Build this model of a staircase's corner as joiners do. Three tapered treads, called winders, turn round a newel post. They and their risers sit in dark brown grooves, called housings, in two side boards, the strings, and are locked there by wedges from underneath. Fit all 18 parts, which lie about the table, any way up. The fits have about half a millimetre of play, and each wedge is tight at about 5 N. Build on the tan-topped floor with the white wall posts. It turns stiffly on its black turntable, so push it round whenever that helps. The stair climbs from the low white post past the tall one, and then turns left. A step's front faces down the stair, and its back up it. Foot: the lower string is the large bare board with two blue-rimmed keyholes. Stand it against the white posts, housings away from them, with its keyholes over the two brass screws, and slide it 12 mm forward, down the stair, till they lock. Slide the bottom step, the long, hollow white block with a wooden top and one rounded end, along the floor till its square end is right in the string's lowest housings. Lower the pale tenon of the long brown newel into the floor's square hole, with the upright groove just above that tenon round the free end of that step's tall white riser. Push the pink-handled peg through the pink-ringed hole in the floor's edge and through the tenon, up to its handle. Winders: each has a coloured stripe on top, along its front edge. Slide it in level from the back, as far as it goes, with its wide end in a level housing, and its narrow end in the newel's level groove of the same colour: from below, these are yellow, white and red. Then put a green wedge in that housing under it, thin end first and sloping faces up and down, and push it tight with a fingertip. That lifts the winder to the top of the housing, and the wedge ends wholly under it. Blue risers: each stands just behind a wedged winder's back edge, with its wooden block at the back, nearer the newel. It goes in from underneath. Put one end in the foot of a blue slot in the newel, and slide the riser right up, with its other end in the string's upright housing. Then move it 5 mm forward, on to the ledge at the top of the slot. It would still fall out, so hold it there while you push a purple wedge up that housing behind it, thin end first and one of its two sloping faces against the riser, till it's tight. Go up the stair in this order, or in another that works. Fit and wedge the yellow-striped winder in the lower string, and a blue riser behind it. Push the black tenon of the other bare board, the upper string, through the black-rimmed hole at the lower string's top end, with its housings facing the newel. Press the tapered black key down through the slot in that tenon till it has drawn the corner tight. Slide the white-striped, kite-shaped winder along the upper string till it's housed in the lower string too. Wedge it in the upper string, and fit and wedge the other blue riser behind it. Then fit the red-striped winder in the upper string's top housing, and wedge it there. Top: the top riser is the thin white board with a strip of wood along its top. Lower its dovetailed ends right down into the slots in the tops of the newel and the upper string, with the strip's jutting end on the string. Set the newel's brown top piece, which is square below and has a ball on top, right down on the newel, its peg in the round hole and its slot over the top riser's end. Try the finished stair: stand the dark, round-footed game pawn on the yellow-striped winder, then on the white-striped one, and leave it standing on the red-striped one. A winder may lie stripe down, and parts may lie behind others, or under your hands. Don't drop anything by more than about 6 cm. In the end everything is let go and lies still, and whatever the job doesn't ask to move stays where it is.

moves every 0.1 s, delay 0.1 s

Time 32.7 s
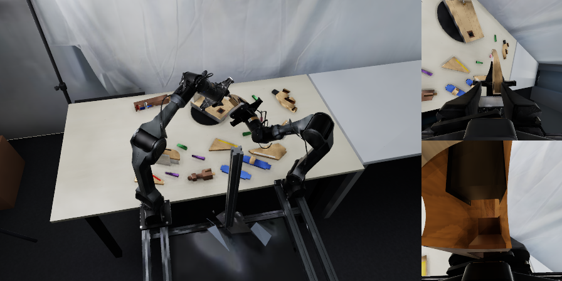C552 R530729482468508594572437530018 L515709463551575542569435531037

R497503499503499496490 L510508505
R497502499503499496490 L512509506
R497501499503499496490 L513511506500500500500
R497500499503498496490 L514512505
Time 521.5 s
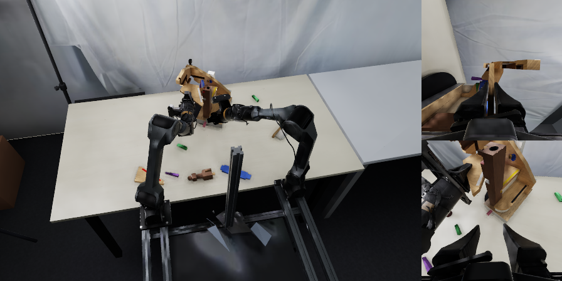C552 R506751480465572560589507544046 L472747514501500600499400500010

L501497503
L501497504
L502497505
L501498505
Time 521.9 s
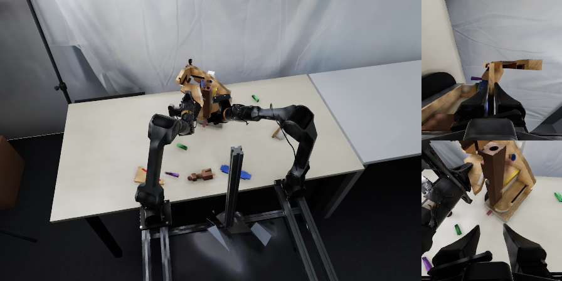C552 R506751480465572560589507544046 L473747516501499600499400499010

L501498505
L502498506
L502498507
L502498508
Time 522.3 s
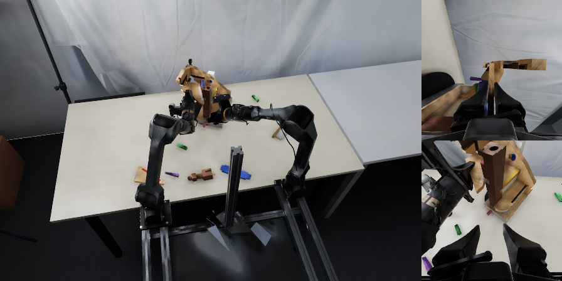C552 R506751480465572560589507544046 L474747518502499600498400499010

L501498507
L501498507
L501498508
L500498507
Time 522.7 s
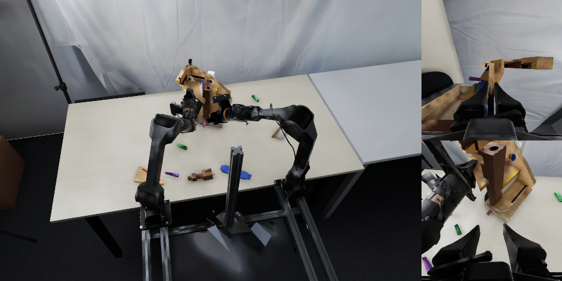C552 R506751480465572560589507544046 L474747519501499600498400499010

L500500500
L500500500
L500500499
L498500498
L498500498
L498500498
L497498497
L497495496502500499491
L496497495
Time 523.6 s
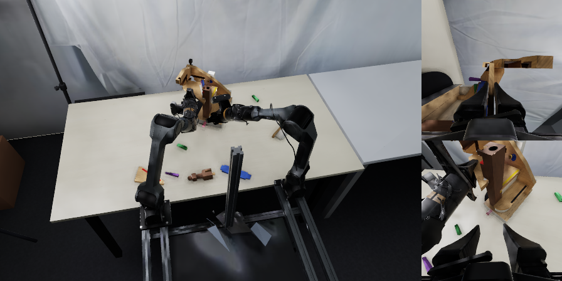C552 R506751480465572560589507544046 L474747519501499600498400499010

L495498495501500499491
L495499496
L496500497500501500491
L497499500
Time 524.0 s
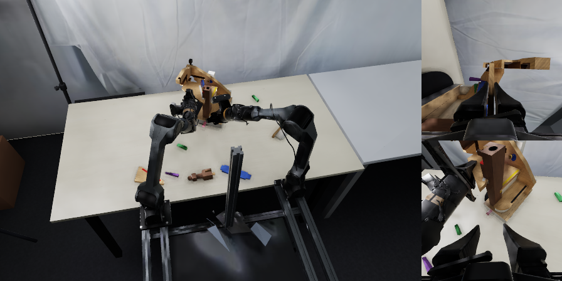C552 R506751480465572560589507544046 L474747519501499600497400499010

L498499502
L499499504
L500499507
L501497508
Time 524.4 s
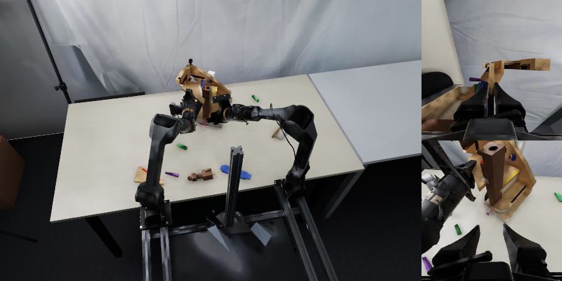C552 R506751480465572560589507544046 L474747519501499600497400499010

L501497509
L501495508
L501493508502500501491
L500492507
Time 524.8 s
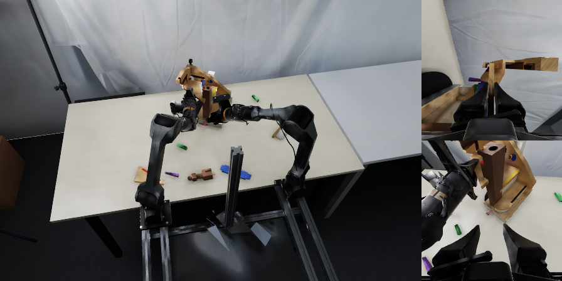C552 R506751480465572560589507544046 L475747522502499600497400499010

L500491507
L500491508
L501491510503500500491
L500491508503500500491
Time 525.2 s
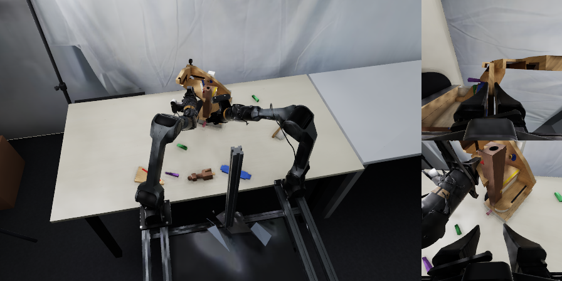C552 R506751480465572560589507544046 L475747524502499600498400499010

L500491508
L501491509
L501491510
L500500500500500500491
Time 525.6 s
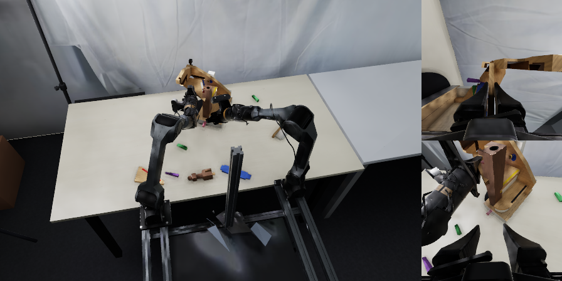C552 R506751480465572560589507544046 L476747525502499600498400499010

L500500500
hold
L498499501
L497498500
L497498500
L497496500501499499491
L496495500
L496494500501498499491
L496493500502498499491
L495492500502497499491
L496491500503498499491
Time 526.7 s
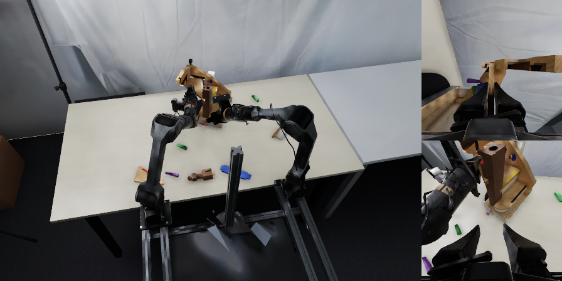C552 R506751480465572560589507544046 L475747525501500600497400500010

L498490502503498499491
L498489504503499499491
L499489506503499499491
L499489508503499499491
